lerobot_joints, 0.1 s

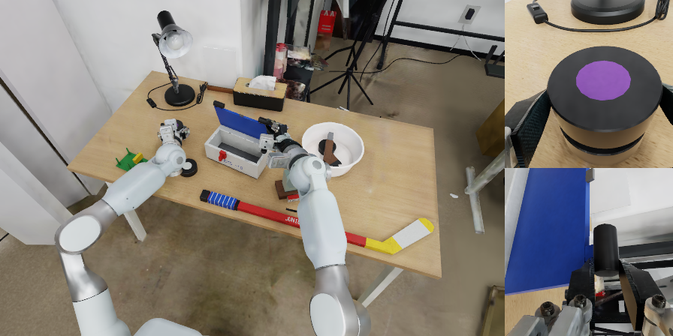R joints -102 -69 78 58 65 7 -26, 767 -24 225, 79 57 -23, 33 -7 94, 20. L joints 110 61 -73 -64 -151 14 -48, 807 385 48, 80 43 -42, 47 -88 -1, 76. Camera 30 -184 952, 58 17 -79, 28 -96 0
{"right_j1.pos": -102.1, "right_j2.pos": -69.3, "right_j3.pos": 78.2, "right_j4.pos": 57.8, "right_j5.pos": 64.6, "right_j6.pos": 7.0, "right_j7.pos": -25.7, "right_grip.pos": 21, "left_j1.pos": 110.5, "left_j2.pos": 60.9, "left_j3.pos": -73.5, "left_j4.pos": -64.0, "left_j5.pos": -151.0, "left_j6.pos": 13.5, "left_j7.pos": -48.4, "left_grip.pos": 77}

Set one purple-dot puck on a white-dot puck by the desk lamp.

{"right_j1.pos": -102.1, "right_j2.pos": -69.3, "right_j3.pos": 78.2, "right_j4.pos": 57.8, "right_j5.pos": 64.6, "right_j6.pos": 7.0, "right_j7.pos": -25.7, "right_grip.pos": 0, "left_j1.pos": 110.8, "left_j2.pos": 60.7, "left_j3.pos": -73.4, "left_j4.pos": -64.5, "left_j5.pos": -150.7, "left_j6.pos": 12.7, "left_j7.pos": -48.5, "left_grip.pos": 35}
